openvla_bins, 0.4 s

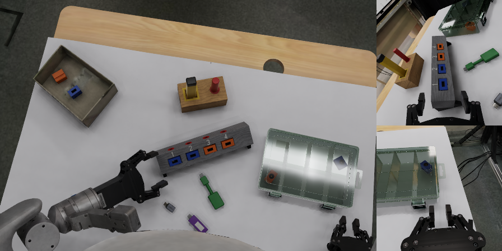R 331 205 870, 19 -66 72, 98 21 -5, 19. L -69 94 882, 79 -38 48, 28 92 28, 61. Camera 944, 0 -25 -97

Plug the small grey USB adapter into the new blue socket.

128 128 128 128 128 128 71 131 121 145 128 128 128 223
